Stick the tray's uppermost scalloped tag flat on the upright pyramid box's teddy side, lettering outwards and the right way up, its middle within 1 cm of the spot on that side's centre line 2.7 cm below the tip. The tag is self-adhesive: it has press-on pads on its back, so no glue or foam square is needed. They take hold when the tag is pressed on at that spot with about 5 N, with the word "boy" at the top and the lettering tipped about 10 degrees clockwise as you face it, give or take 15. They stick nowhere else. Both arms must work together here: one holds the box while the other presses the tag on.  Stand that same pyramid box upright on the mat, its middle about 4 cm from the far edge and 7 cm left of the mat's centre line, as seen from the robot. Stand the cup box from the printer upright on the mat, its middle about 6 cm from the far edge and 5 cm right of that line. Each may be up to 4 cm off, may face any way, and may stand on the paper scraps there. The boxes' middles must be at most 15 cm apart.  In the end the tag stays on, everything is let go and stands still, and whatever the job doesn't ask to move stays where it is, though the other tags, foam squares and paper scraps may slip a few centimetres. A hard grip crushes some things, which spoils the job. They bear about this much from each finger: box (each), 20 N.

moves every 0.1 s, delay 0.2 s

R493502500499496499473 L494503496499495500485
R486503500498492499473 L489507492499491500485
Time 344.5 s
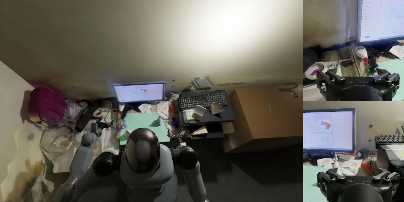C562 R539818361480529594598501520102e569762209 L399821380518561577598497480102e371766232

R478504501498486498481e534504516 L485510486498485500489e509497487
R472505502497483497495e540507522 L479514482497480500500e509496486
R466508501496480496500 L478516479497479500500
R463508501497478496500 L477517478497477499500
R463508502497477496500 L476517478497477499500e517512493
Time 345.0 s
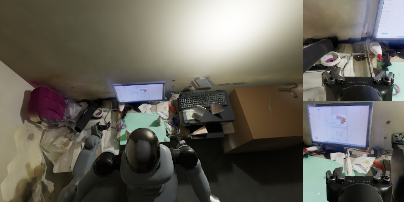C562 R529822361462535586591500541076e581765215 L388826374497564577600498506087e376768227

R464509502496478496500 L477515480497477499500e509508499
R464507502497478496500 L475517478497477500500
R464507502497478496500 L476516480497477500500
R464509502497478496500 L475517480497476499500e510519510
R463508502498477496500 L474518480497476499500e504516514
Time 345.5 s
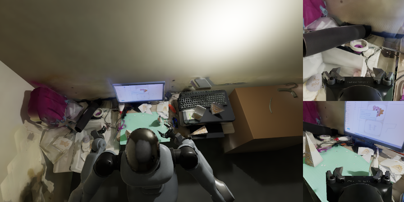C562 R510826361434544561568499574076e597775236 L374834362465568565588499548087e386777224

R464509503499477496500 L472519479496477501500
R464509504499478496500 L473519479497476500500
R464510504499478497500 L473525481497476499500e519528521
R463509504500477498500 L472530483497476498500e519528525
R464510504501478498500 L472536486497477497500
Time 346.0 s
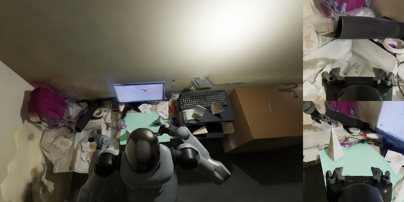C562 R490831360418551528532500595076e603787266 L359843351441571540558503581087e394789232

R463509504501478498500 L474540488497479497500
R462509503500478498500 L479535491497484497500
R462509505500478498500 L484529494498488498500e521519522
R465509504500479498500 L492516497499493499500e520513513
R468509504500481498500 L500508498
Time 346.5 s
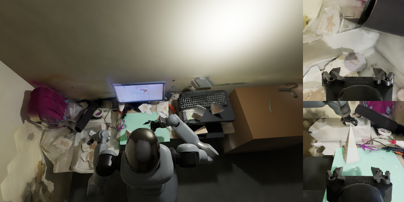C562 R471836359416554493491500600076e594797297 L346859346434574515527505596087e402801244

R476507504500486499500
R482506504500490499500
R492504502500495499500
R497501502e501495509 Le505502500
Re505496504 Le505502500
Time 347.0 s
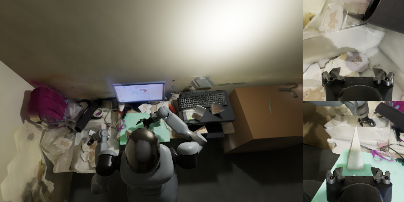C562 R459839360422555471465500594076e580799318 L345862345435575511523506597087e407804247

R501502501
hold
hold
hold
hold
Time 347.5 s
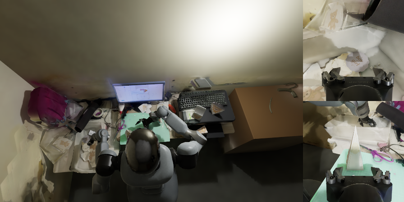C562 R458839360422556470464500593076e580798320 L345862345435575511523506597087e408804247

R494501497500499500485 L494504501500499500500
R488502494500498500485 L489508503500497500500
R480503490500498500489 L484512503500495500500
R476504489500498500500 L482513504500495500500
R474503487e488501509 L482513502500496500500
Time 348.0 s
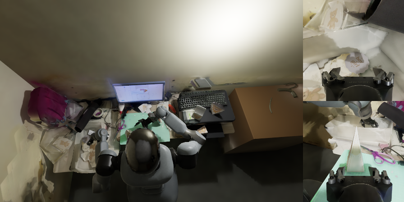C562 R455840359423556469463500593062e578799321 L343865346435575510521505598087e408805250

R474503488500498500500e488500509 L485513502500497500500e503505512
R479503490 L489513500e505504509
R481502492 L493513499
R488502495 L495510498
R491501495 L496506499
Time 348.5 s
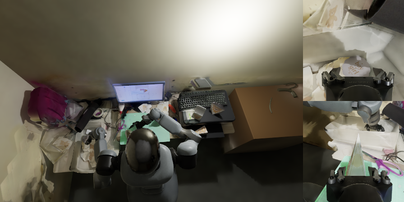C562 R443842354424556467460500592061e571800324 L336871348435575507516505599087e408807255

R496501498 L498504500
R498501498 L499503499
L500503499
L501503499
L501503499
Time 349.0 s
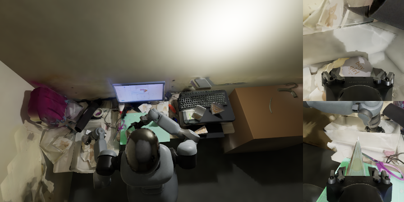C562 R440842353424556467460500592061e569801324 L334872348434575507515505599087e408807256

L501503499
L501503499
L501503499
L501503499
R500500500500500500495 L501502499499499500495
R500500500500500500495 L501502499499499500495
R500500500500500500490 L501503499500500500490
R500500500500500500490 L502503499500500500490
R500500500500500500490 L503503498500500499490
R500500500500500500490 L503504499500500499493
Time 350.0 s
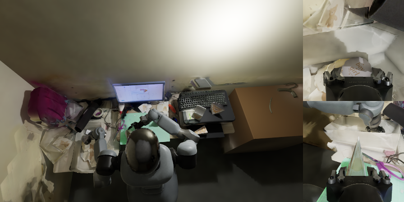C562 R440842352424556467460500592052e569801324 L334872348433574506515505599080e408807256

R500500500500500500490 L503504499500500499494
R500500500500500500490 L503504499499501499495
R500500500500500500491 L503504499499501499505
R500500500500500500494 L503504499
L503504499
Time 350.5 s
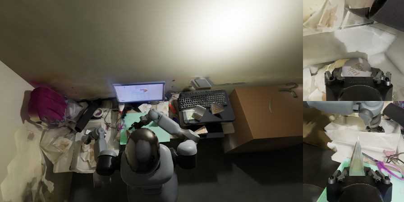C562 R440842352424556467460500592036e569801324 L334872348433574506515505599078e408807256

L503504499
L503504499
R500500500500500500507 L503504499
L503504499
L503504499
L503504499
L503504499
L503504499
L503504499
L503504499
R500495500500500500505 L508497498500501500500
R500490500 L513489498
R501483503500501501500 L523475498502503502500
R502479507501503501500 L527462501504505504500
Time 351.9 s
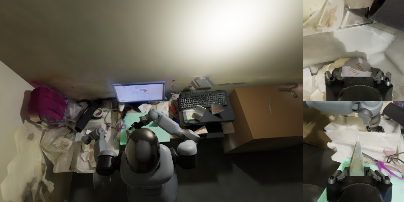C562 R440841352424556467460501592035e569801324 L335871347434574506515506599078e408807254

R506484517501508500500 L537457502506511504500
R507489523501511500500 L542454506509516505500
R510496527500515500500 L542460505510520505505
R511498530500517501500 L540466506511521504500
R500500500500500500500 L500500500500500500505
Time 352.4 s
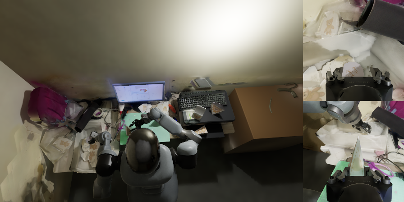C562 R442835359420556478473500596034e572801322 L352854348432568526533498594072e411802240

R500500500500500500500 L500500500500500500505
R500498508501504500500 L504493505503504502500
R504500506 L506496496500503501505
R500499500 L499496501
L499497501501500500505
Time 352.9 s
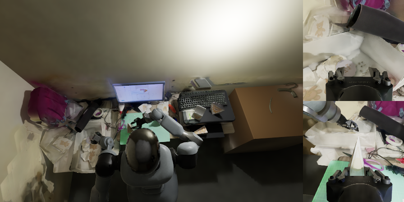C562 R444835364418556486483500598034e574802319 L358850349434566537544493590065e410796230

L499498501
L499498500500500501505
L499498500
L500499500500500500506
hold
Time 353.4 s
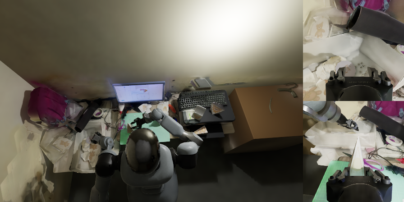C562 R444835364418556486483500598034e574802319 L358850349434565538544493589058e410795230

hold
hold
hold
R502500505500502500500 L498503498498499500531
R504500511500505501500 L497506497496499499531
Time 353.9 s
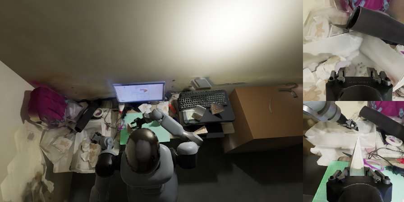C562 R444835364418556486483500598034e574802318 L358849349434565538544493589055e409796230

R507500517500509501500 L495510497495499499523
R508500519499511500500 L492512496494499499507e491503509
R509499523499513500500 L492516494492498498500e491504512
R510498528500515500500 L491516494491498498500
R513499532500518500500 L492516495492499498500
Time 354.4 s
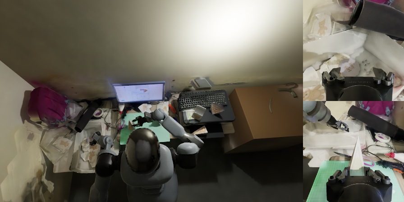C562 R446835372417556498497500600034e575803314 L356854347435569531542500591086e408797233

R513498535500520501500 L492514495493499499500
R512498533500519501500 L494511496495498499500
R510498532500518501500 L496509497496499499500
R509501528500515501500 L498505499
R507506523499513501500 L499502500
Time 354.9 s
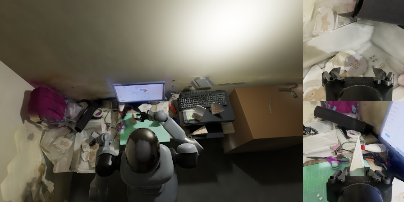C562 R453835390421556526530499595034e573807306 L353860344436574520540510591086e406799238

R505513514499508501500
R501518505499503501500
R501517502e504499500
R500512500e506498503
R500506500
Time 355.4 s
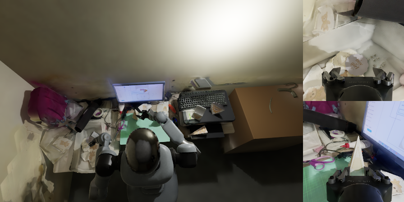C562 R456840398425555538545500589034e568809301 L352861344436574519540511591086e405800239

hold
hold
hold
L495505501499499501500
L491510503498498501500
L488515503498497501500
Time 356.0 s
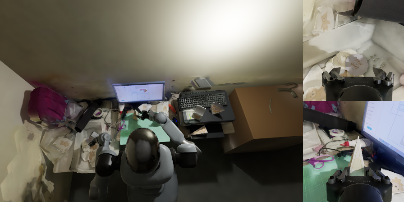C562 R456842399425555537545501589034e569809301 L352861344436574519540511591086e405800240

L487517504497496501500
L488518503497497500500
L489516502
L491515499499499500500
L492512500
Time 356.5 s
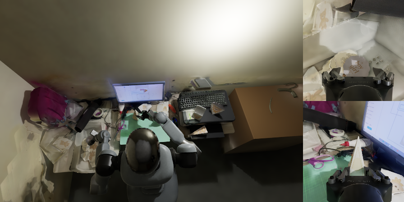C562 R456842399425555537545501589034e569809302 L346868346434574513536515592086e405803246

L495509501
L497507500
L499503500
hold
hold
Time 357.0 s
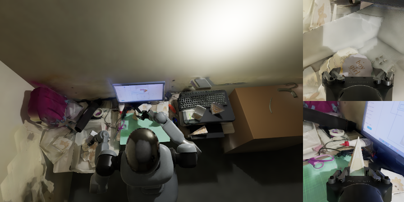C562 R456842399425555537545501589034e569809302 L343873346434574512535516592086e404803248

hold
L500498501504500499500
L501496501509500498500
L501497499506500498500
L501499498
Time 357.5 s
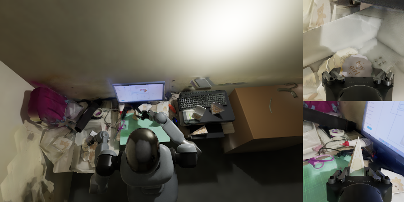C562 R456842399425555537545501589034e569809302 L343873347435574515535512593086e404803247

hold
hold
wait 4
L500502500
L500504501
L500503501
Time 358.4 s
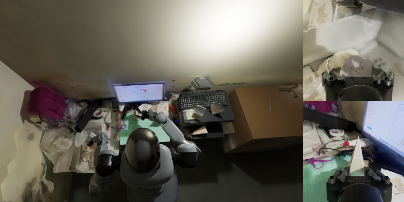C562 R456842399425555537545501589034e569809302 L343872346436575518535508593086e404802244

L500502501
hold
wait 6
L501501500500500500495
L501501500500500500495
L501501500500500500490
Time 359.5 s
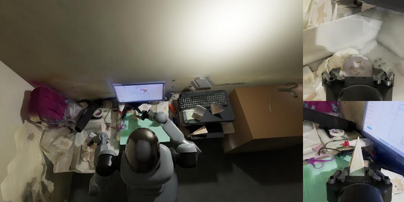C562 R456842399425555537545501589034e569809302 L343873347436575518535508593087e404802245

L501501500500500500490
L502501500500500499490
L502502500500500499493
L502502501500500499495
L503502501500500499495
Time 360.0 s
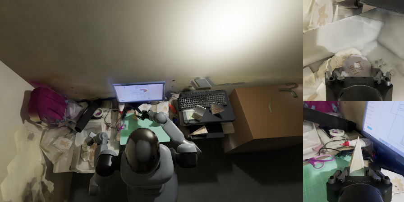C562 R456842399425555537545501589034e569809302 L342872346435574517535509593077e404802245

L503502500500500499495
L503502500500500499505
L503502500
L502502500
L502502500
L502502500
hold
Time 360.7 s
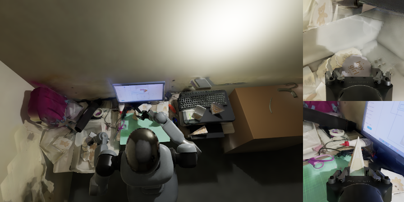C562 R456842399425555537545501589034e569809302 L343873347435574517535508593076e404802245

hold
L505495498
L509489498501500500500
L514477497503500502500
L516467497505501503500
L525458500508505503500
L530451502510508504500
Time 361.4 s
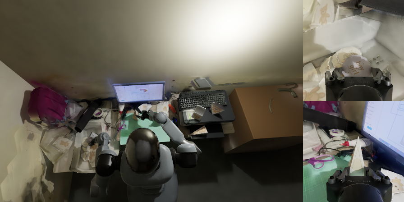C562 R456842399425555537545501589034e569809302 L348868345436574519535506594076e406800241

L535454507513514504500
L535458511515519504500
L534462509514520503500
L535463511514519503500
L540467514514519501500
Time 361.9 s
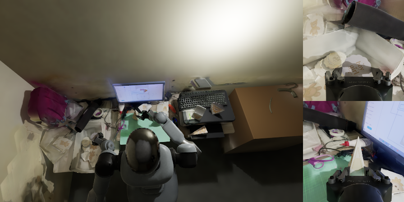C562 R456842399425555537545501589034e569809302 L365849348440564548555490583076e407788222

L545473515514519499500
L549477517515518497500
L554482517514517495500
L556487519514516493500
L557492520513515491500
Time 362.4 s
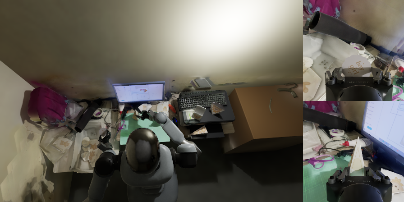C562 R456842399425555537545501589034e569809302 L389835356464548580578468554076e402772210

L557497519512514491500
L557496521513514491500
L557497521513514490500
L556498521512514490500
L556498521512514491500
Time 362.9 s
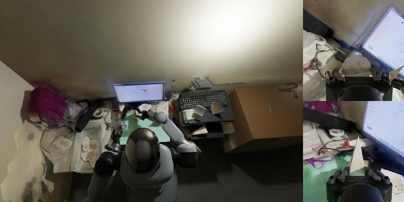C562 R456842399425555537545501589034e569809302 L421831366495530595580444521076e401774212

L555498521512514491500
L546500518511511492500e509527522
L539501515509509493500e512525520
L529502511506507495500
L521500510505506497500
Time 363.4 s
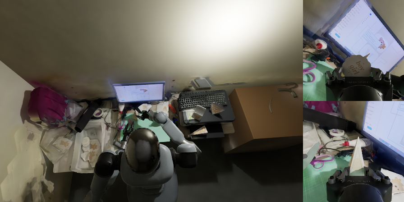C562 R456842399425555537545501589034e569809302 L449829376522507597569429490076e402787223

L510500505503503499500
L501500502
hold
L498498501
L498498501
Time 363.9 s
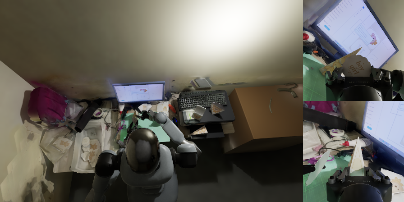C562 R456842399425555537545501589034e569809302 L457830379529501596565426481076e404792228

L499498501
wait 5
L498498505
L497496511
L496493515
L496493516
L496492517
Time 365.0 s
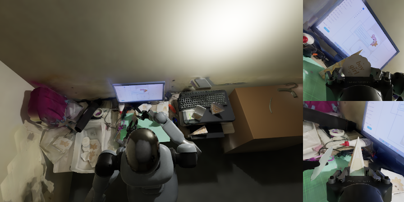C562 R456842399425555537545501589034e570809302 L456829382528500596565427481076e404793230

L496492518
Re507497505 L497492519
Re508496505 L498494519
L501497517
L503501516
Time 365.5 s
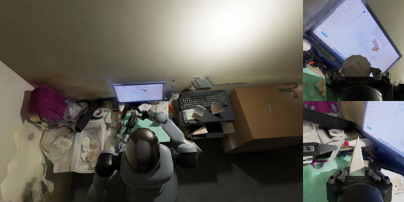C562 R456842399425555537545501589034e570808302 L454824391528500596565427481076e403797235

R500500499 L505504514
R499500499 L507505512
R499500497 L506507509
R498500495e507497503 L505507509
R497500494e508496504 L504506508
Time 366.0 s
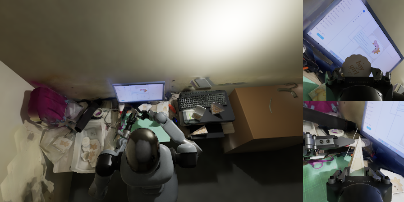C562 R456842399426555538545500589034e571808303 L456823398529500596566427480076e404800242

R496501493 L504506506
R496501492 L504505504
R496501491 L504505503
R495501492 L503505502
R495501492 L502505501e497500503
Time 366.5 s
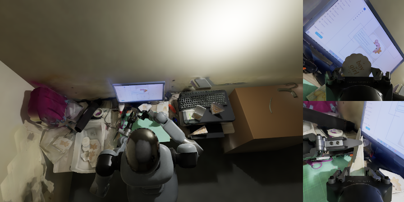C562 R457841400426555539546499589034e573807304 L457824401528499596566427480076e406802244

R495501491 L501505500e496500502
R495501491 L501505500
R495501491 L501505500
R495501491 L501505500
R495501491 L501505500
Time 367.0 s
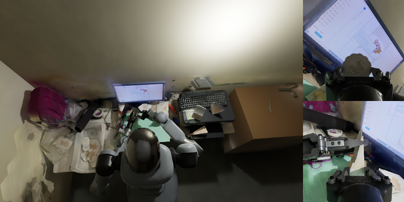C562 R457841400426555539547499588034e573807304 L457824402528499596565427480076e405802245

R495501491 L501505500
R495501491 L501505499
R495501491 L501505499
R495501491 L501505500499500500520
R495501491 L501505500499500500520
R495501493 L501504499499500500515
R497501495
R498501497
R498501497
